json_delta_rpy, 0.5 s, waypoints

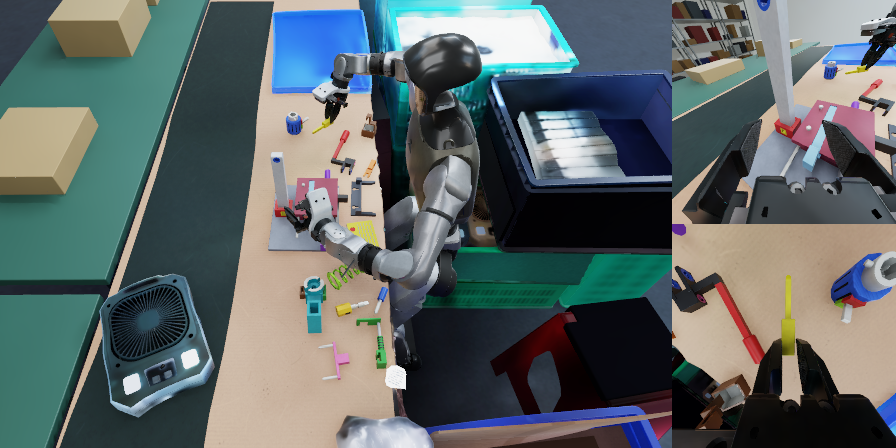R 224 -365 61, 30 26 -92, 67 -75 0, 13. L 312 17 113, 51 -84 -21, -86 -49 -13, 68. Camera 260 737 948, -3 -61 -79, -100 5 0

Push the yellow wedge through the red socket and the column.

{"right": {"position": {"x": 78.3, "y": 104.3, "z": -12.7}, "rotation": {"roll": -0.6, "pitch": 0.8, "yaw": 27.6}, "grip": 0.00}, "left": {"position": {"x": -53.8, "y": -57.0, "z": -5.0}, "rotation": {"roll": 8.2, "pitch": -12.5, "yaw": -15.1}}}
